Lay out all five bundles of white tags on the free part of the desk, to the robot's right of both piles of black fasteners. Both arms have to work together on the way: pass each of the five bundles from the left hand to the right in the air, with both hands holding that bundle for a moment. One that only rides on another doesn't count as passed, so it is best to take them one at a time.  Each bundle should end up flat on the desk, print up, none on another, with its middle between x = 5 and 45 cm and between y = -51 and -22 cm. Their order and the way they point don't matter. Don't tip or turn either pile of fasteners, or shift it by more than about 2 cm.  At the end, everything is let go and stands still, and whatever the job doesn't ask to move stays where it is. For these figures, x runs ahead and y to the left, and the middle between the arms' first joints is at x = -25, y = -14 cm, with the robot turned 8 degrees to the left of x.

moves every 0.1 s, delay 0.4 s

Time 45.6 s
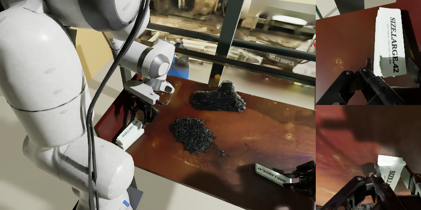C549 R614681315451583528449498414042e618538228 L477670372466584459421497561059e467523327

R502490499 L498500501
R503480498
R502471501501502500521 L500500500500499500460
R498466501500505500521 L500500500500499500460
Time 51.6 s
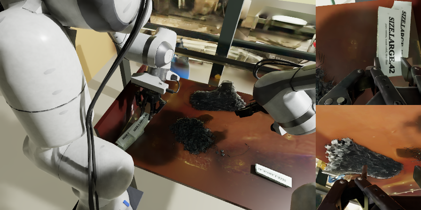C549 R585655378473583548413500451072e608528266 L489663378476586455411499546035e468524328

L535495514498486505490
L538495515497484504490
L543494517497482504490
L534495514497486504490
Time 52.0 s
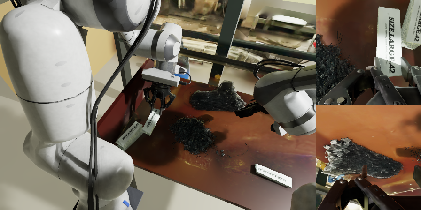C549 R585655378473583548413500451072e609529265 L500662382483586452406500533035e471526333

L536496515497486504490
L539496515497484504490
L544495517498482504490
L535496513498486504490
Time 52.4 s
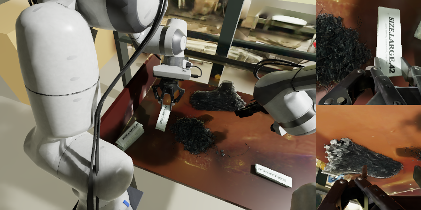C549 R585655378473583548413500451072e609529265 L511661387490586449402500520035e474529337

L536496513497486504490
L539496514497484504490
L544496517497482504490
L535496513497486504490
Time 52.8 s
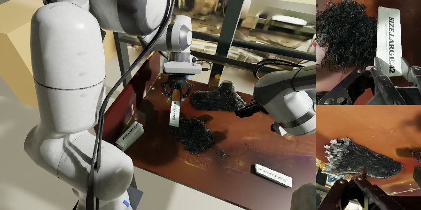C549 R585655378473583548413500451072e609529265 L522661392497586448400500506035e477533342

L536497513497486504490
L539497513497484503490
L545496516497482503490
L536497512497486503490
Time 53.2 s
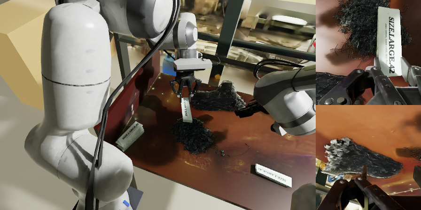C549 R585655378473583548413500451072e609529265 L533661396504585448400500492035e480536345

L538498513497486503490
L541499514497484503490
L546499516498482503490
L537499513498486503490
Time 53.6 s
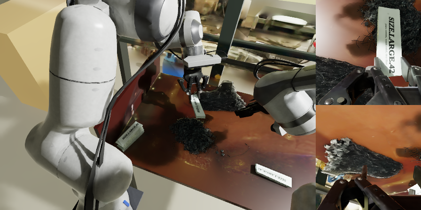C549 R585655378473583548413500451072e609529265 L543660400511585448402500478035e483539348

L540500512499485503490
L542501510499484503490
L542501509499484503490
L539502507499485503490
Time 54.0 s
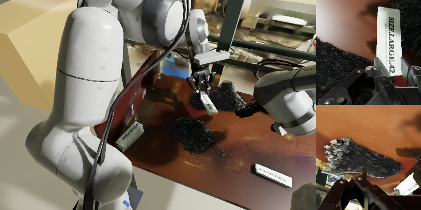C549 R585655378473583548413500451072e609529265 L554660404518584449406499465035e486543351

L528502506499489502490
L521501500499492502490
L515500495500495502490
L513499492500496502490
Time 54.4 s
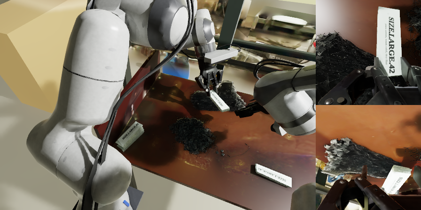C549 R585655378473583548413500451072e609529265 L565660406524584451412498453035e489546352

L512499490500496502490
L510499489500496502490
L508500489500496502490
L507499489500496502490
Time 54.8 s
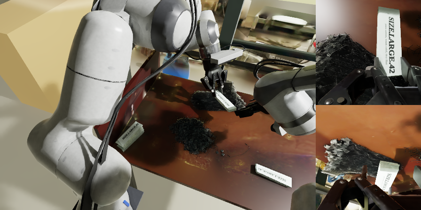C549 R585655378473583548413500451072e609529265 L569660405526584451413498450035e490547352

L506498488500496502490
L504497490500496502490
L502496492500497503490
L501496494500497503490
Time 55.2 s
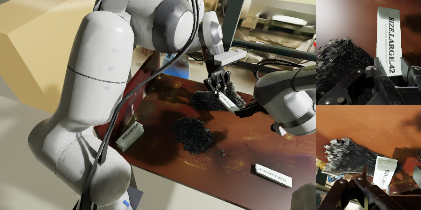C549 R585655378473583548413500451072e609529265 L572661403526583451413498450035e491547351

L500495495500497503490
L500495495500497502490
L499495495500497502490
L499495496500497502490
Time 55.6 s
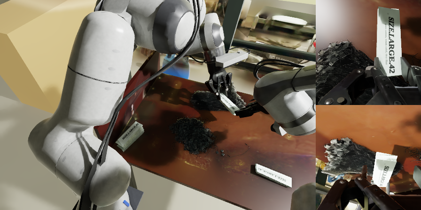C549 R585655378473583548413500451072e609529265 L573661401526583451413498450035e492547351

L498496497
L498498498
L498499499
L498501500
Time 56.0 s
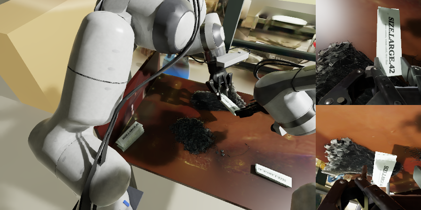C549 R585655378473583548413500451072e609529265 L573661401526583451414497448035e492546351

L498502500
L499502501
hold
hold
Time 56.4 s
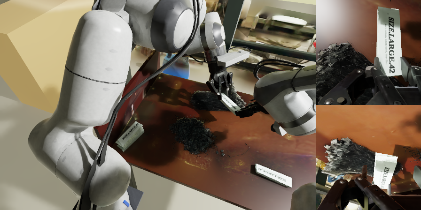C549 R585655378473583548413500451072e609529265 L573660400526584452415496447035e491545350

hold
hold
R497507505
R494514511
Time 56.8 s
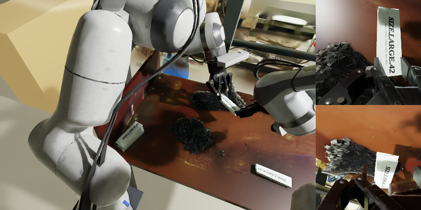C549 R585655378473583548413500451072e609529266 L573660400526584452415496447035e491545350

R492515513
R489511515
R490507516501499502500
R492505516501499503500
R494503514501500503500
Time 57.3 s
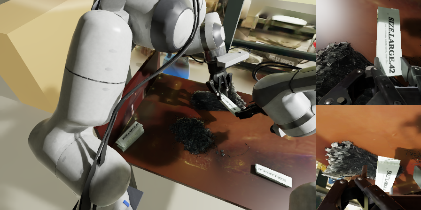C549 R586659378474584548413501451072e609529268 L573660400526584452415496447035e491545350

R494501512502500504500
R494499511502500504500
R494499510502500504500
R495499509502500503460
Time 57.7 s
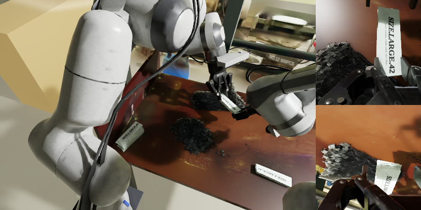C549 R584661380475585547413502450072e609530273 L573660400526584452415496447035e491545350

R495498509502499503460
R495499508501499503460
R496499506501499502460
R498500503500499501460
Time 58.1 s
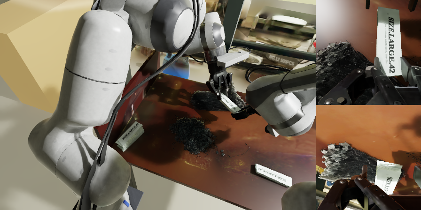C549 R584661380474584547413501451070e610531273 L573660400526584452415496447035e491545350

R499500501500499500460
R499500500500500500464
R499500499500500500464
R499500499500500500464
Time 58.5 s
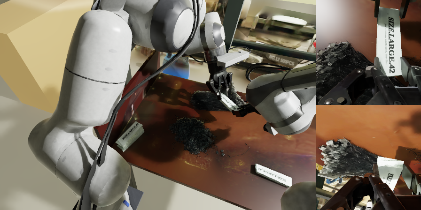C549 R583661382472583548413500450037e611533274 L573660400526584452415496447035e491545350

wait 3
L501500499500500500524
L501500500500500500524
L501500499500500500524
L501500499500500500524
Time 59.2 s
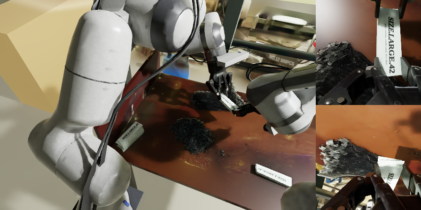C549 R583661383472583548413500450037e612533274 L573660400526584452415496447035e491545350

R504501492 L498491503500500500516
R510502484 L495482507500500500507
R517502477499494500490 L479481504500506500500
R522503472500489500490 L463481499500511501500
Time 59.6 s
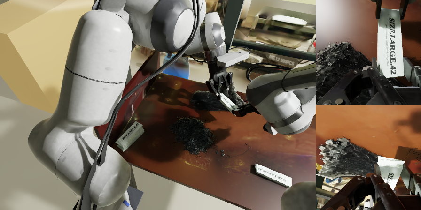C549 R583661383472583548413500450037e612533274 L573660400526584452415496448051e491545350

R520502475500488500490 L461485496500512501500
R519502475500486501490 L455488491500514500500
R516502473500484501490 L451490485500516500500
R516503472499482501490 L447493480500518500500
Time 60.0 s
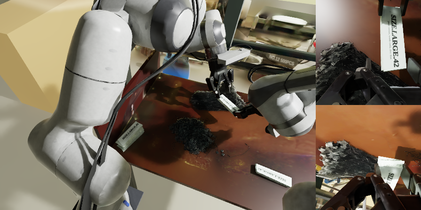C549 R585661379470583547416500446037e614533270 L571658402524584451413496450059e490545350

R517503470499481501490 L443493476500519499500
R518503470500481501490 L442493475500520499500
R519502472500481501490 L442493474500519499500
R519501473500483502490 L441493474500519499500
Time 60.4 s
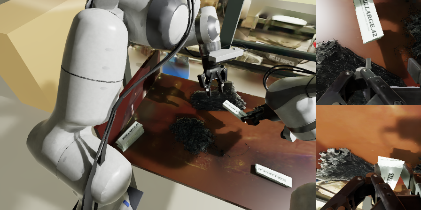C549 R591662372464583542425501434037e617534263 L561657401517584448407495463059e487543350

R520502472499484502490 L441493473500519499500
R520502472499485502490 L442493473500519499500
R520503471499490501490 L442493472500519499500
R521505470499494501490 L442494471500520498500
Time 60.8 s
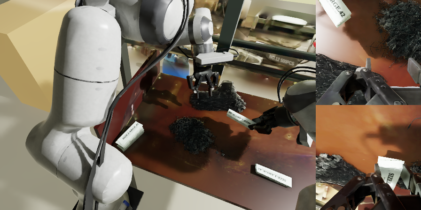C549 R596664364457583535438501421037e620535256 L547657397507584446402495480059e484540348

R520505470499497501490e504505474 L443494472500519498500
R519506468 L443495472500519498500
R518507466 L443495472500519498500
R516507466 L444496473500519498500
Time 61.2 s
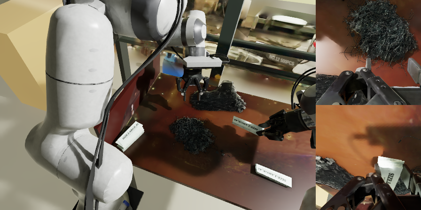C549 R601664357453583530448502415037e621536250 L533658393497584446400495498059e481536344

R516508465 L444497473501519498500
R516508465 L445498474501519497500
R515509466 L447499475502519497500
R516510466 L446501475502519497500
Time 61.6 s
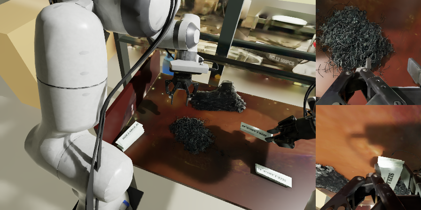C549 R608666350453583530448502414037e621536244 L519659388487583446401495516059e477532340

R516511465 L446501474502519497500
R516511466 L447502474501519497500
R515512467 L448503475501519496500
R514513469 L452503476501518496500
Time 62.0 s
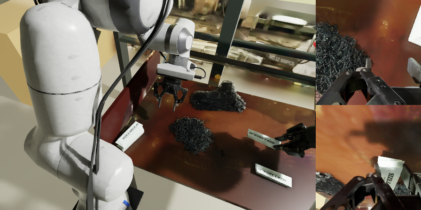C549 R613667343453583530449502414037e621537239 L504660383477583449406494534059e474528336

R511512473 L457502478501516496500
R509511476 L463501480501513496500
R506508481 L472500483501510496500
R504508485 L478503486501507496500
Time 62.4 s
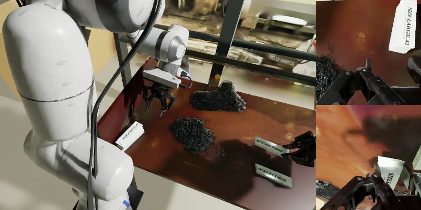C549 R618670336454583530449502414037e620537235 L491662379468583454413494550059e471526331

R502509488 L483505487501505497500
R501509490 L485507488501503497500
R501510491 L486507489501502497500
R501509493e508508497 L487507490501502497500
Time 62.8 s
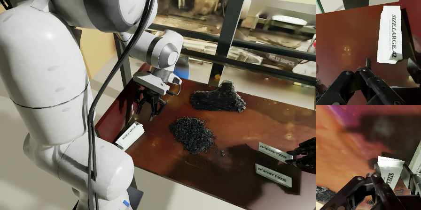C549 R620673332453583530449502414037e621538234 L483664376465583457419495558059e469524328

R501509495 L487507491500502497500
R502509496 L487507491500502497500
R503508497 L488506492500502497500
R504507497 L490505492500502497500
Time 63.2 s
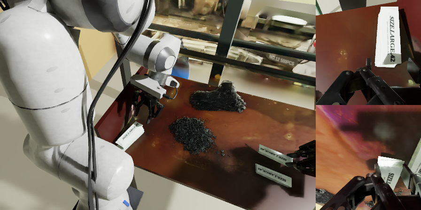C549 R620675331452583530449502414037e622539233 L481666375464584458419495558059e468524328

R505505497 L492504492500502498500
R505504497 L493502493500502498500
R505503497497502500490 L493502493500502498500
R505503497497502500490 L494502493500502498500
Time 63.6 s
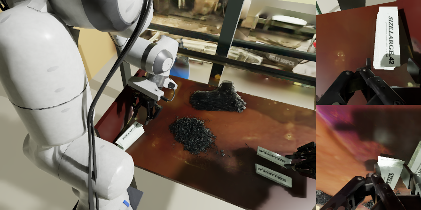C549 R620676330451582529450502413037e623541233 L479667375465584459419495558059e468524328

R504503497 L494502493500502498500
R502502498 L494501494
L495499495
L497497497
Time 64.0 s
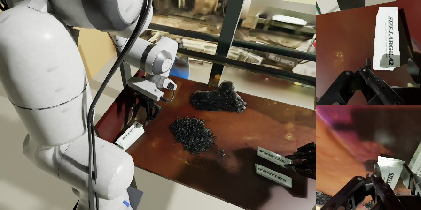C549 R620677330452583529450501414037e624541233 L479668374465584459419495558059e468524328

L499496499
L500496500
L501497500
hold
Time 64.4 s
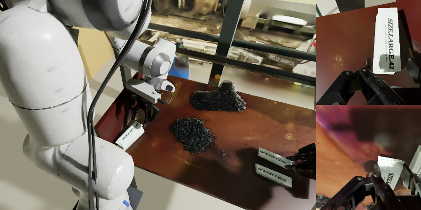C549 R621677330452583529448500414037e624541233 L477669373465584459420496560059e467523328

hold
hold
hold
R500504499 L498504496498501499500
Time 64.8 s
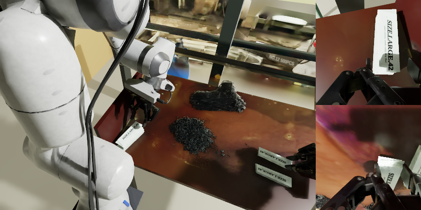C549 R621677330452583528448500414037e624541233 L477668373466585460420496560059e466523326

R500508500 L496507493498502498500
R500511500 L496507493498502498500
R500512501 L497506496
R501510502 L499508499
R501508503 L500511501
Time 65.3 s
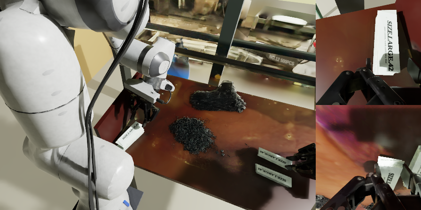C549 R621678329452583528449499414037e625542234 L477668372466585459421497561059e466523326

R502505504502500498490 L500515502
R503503504502500498490 L500518502
R503503504502501498515 L500516502
R503503504502501498515 L499513502
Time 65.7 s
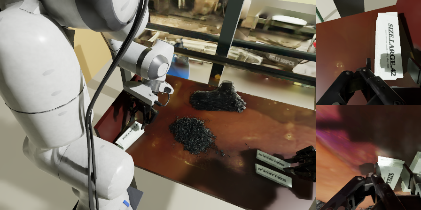C549 R620681329450583526449497414037e626543235 L476670371466585459421498562059e466523326

R503503504502501498515 L499509502
R502502503502500498509 L500507503
L500505503
L500505503
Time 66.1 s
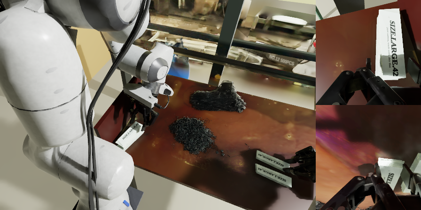C549 R620682329451583527449498414043e627543235 L476672370466585459422498562059e467523327

R501490498 L500505503
R502480497 L500504503
R501473498500501500521 L501502503499500500460
R499470496499503501521 L501501503500500500460
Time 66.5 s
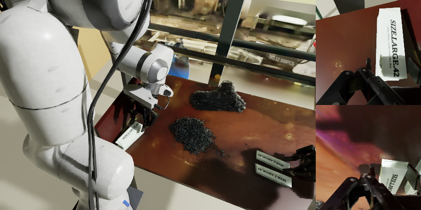C549 R621682330452583528449499414052e627544235 L476673370466585459421499562059e467524328

R490467500498507501518 L501500502500500500460
R482465506497510502509 L501499500500500500460
R480473503495508502500 L500499499500500500461
R477478507495509501500 L500499499500500500463
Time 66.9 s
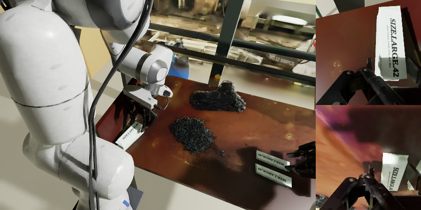C549 R623677332453583531449503414063e625543232 L476674371467585459421499561048e468524330

R474481512494510501500 L500499499500500500463
R478486509495509500500 L500499499500500500463
R475488513495510500500e485485510
R474489515495511500500e486485513
